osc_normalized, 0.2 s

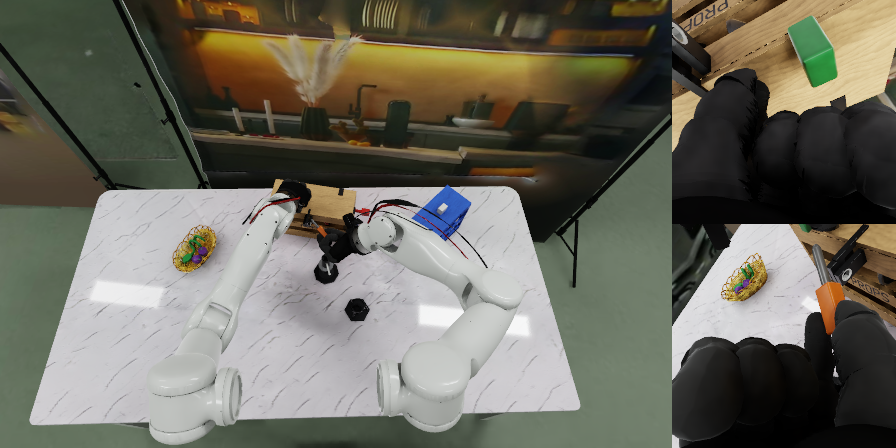R 492 -35 187, 80 25 -55, 51 -76 40, 11, tips 6 -136 188, 8 -168 190, 10 -130 121, 20 -128 110, 29 -125 98. L 597 29 170, -9 -18 -98, 100 -2 -9, 0, tips -25 154 176, -28 169 177, -16 137 116, -2 136 108, 9 134 100. Camera -108 -41 1298, 50 -2 -87, -4 -100 0

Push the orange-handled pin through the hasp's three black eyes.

[0.068, -0.092, -0.002, -0.209, -0.069, 0.261, 1.00, 0.000, 0.000, 0.000, 0.000, 0.000, 0.000, 0.000, 0.000, 0.000, 0.000, 0.000, 0.000, 0.000, 0.000, 0.000, 0.000, 0.000, 0.000, 0.000, 0.000, 0.000, 1.00, 0.000, 0.000, 0.000, 0.000, 0.000, 0.000, 0.000, 0.000, 0.000, 0.000, 0.000, 0.000, 0.000, 0.000, 0.000]
